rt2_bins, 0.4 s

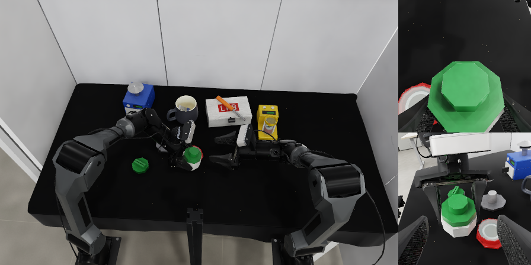R 271 -61 151, 18 95 -25, 96 -23 -15, 72. L 271 23 85, -16 -62 -77, -99 12 10, 62. Camera -243 -19 961, 58 1 -81, 2 -100 0

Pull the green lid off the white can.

0 129 136 124 119 120 146 70 128 128 128 128 128 128 125
